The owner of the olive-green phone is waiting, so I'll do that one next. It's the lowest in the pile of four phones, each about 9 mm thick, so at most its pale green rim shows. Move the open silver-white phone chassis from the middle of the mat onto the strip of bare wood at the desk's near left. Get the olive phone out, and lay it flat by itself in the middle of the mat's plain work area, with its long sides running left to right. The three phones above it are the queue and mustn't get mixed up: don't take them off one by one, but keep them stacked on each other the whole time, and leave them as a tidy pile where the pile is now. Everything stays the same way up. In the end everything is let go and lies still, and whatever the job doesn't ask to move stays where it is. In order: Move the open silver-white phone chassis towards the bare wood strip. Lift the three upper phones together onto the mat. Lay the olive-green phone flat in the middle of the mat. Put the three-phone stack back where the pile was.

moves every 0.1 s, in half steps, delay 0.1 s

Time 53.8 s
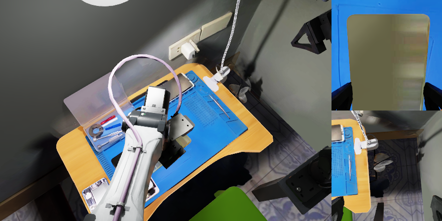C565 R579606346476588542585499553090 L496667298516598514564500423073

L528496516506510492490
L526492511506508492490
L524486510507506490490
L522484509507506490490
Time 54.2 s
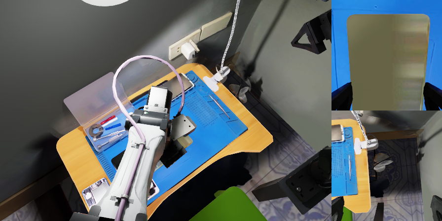C565 R579606346476588542585499553090 L497669299517598513561500421073

L518484508506504492490
L519484506504504491490
L519484506504504491490
L519484506504504491490
L519484506504504491490
L519484506504504491490
L519484506504504491490
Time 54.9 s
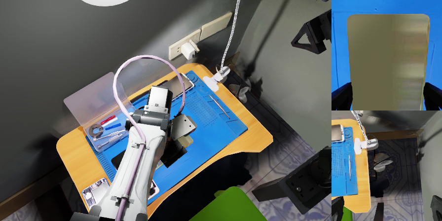C565 R579606346476588542585499553090 L497669299517598513561500421073

L517486505504502491490
L513486505505502493490
L509490504
L505490504
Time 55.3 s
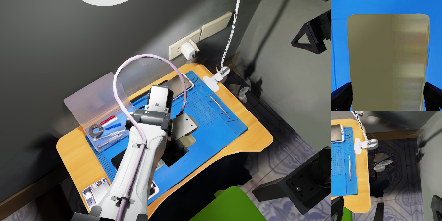C565 R579606346476588542585499553090 L499669299520597514560499420073

L504490502
L504490502
L504492502
L504490502
L504492502
L504492502
L504490502
L504492502
L504492502
L502492501
L504496502
L504500502
L504512502
L503522499
